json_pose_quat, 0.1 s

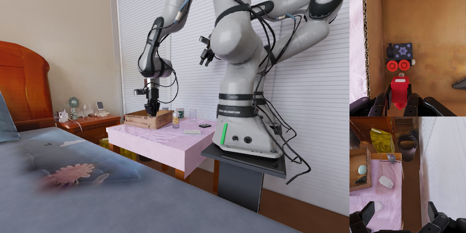R 350 -276 395, 48 -2 -88, -2 -100 1, 89. L 472 139 59, -1 0 -100, 18 -98 0, 27. Camera -120 759 234, 56 -80 -19, -82 -57 0
{"right": {"position": [0.350, -0.276, 0.395], "rotation": [0.008, 0.969, -0.008, 0.246], "gripper": 0.089}, "left": {"position": [0.472, 0.139, 0.059], "rotation": [0.001, -0.996, -0.091, 0.003], "gripper": 0.027}}

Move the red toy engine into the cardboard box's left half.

{"left": {"position": [0.471, 0.138, 0.062], "gripper": 0.042}}
